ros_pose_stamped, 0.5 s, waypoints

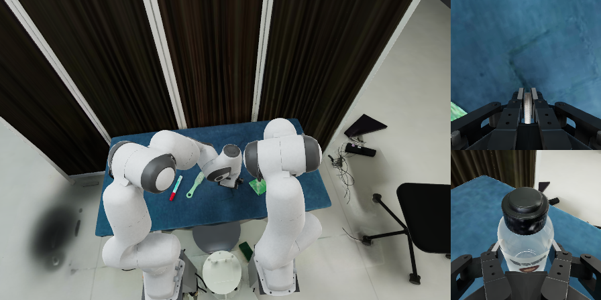R 500 -405 68, 53 -58 -61, -74 -68 1, 54. L 359 -80 44, 1 1 -100, 30 95 1, 8. Camera -192 -34 1235, 54 -2 -84, -7 -100 -2
right_pose: {position: {x: 0.5002, y: -0.4052, z: 0.0685}, orientation: {x: 0.823, y: -0.360, z: 0.402, w: 0.179}}
right_gripper: {position: 0.0536}
left_pose: {position: {x: 0.3589, y: -0.0797, z: 0.0436}, orientation: {x: 0.152, y: 0.988, z: 0.005, w: 0.002}}
left_gripper: {position: 0.0077}

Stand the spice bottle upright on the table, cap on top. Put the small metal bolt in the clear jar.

right_pose: {position: {x: 0.5006, y: -0.4066, z: 0.0690}, orientation: {x: 0.823, y: -0.360, z: 0.401, w: 0.179}}
right_gripper: {position: 0.0139}
left_pose: {position: {x: 0.3606, y: -0.0832, z: 0.0421}, orientation: {x: 0.153, y: 0.988, z: 0.001, w: 0.000}}
left_gripper: {position: 0.0002}
